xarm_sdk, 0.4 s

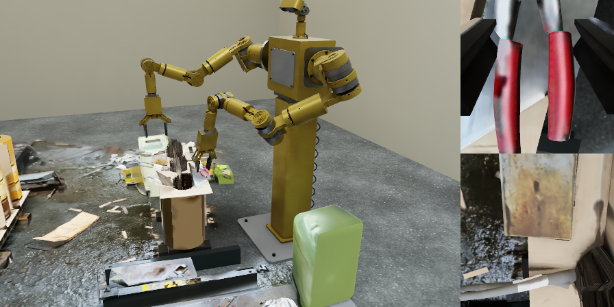R 564 -371 510, -5 -7 -100, -99 15 4, 90. L 404 -64 426, 4 -36 -93, -99 -11 0, 45. Camera 896 1678 1161, -32 -88 -34, -94 34 0
right.set_servo_cartesian([563.8, -370.7, 510.2, 177.5, -4.6, -98.6])
right.set_gripper_position(842)
left.set_servo_cartesian([404.4, -63.5, 426.1, -179.9, -21.0, -83.7])
left.set_gripper_position(418)

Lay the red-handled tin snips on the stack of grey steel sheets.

right.set_servo_cartesian([563.9, -370.7, 510.3, 177.5, -4.6, -98.7])
right.set_gripper_position(850)
left.set_servo_cartesian([405.2, -71.0, 392.3, -180.1, -20.5, -83.2])
left.set_gripper_position(0)
